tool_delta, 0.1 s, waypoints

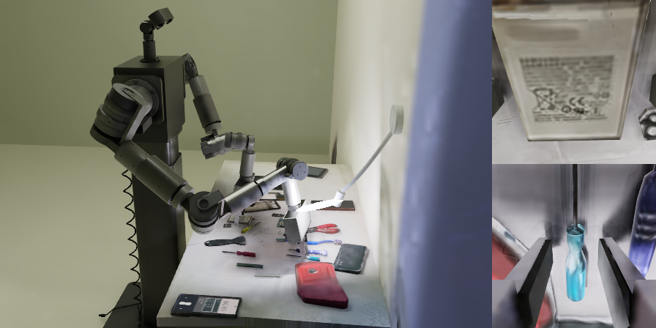R 190 845 1475, 23 97 -7, 31 0 95, 25. L -24 855 1761, -13 99 3, -23 0 -97, 80. Camera 869, 0 34 94, 100 0 0

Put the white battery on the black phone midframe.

R500501499501500500501 L501500501500500500500
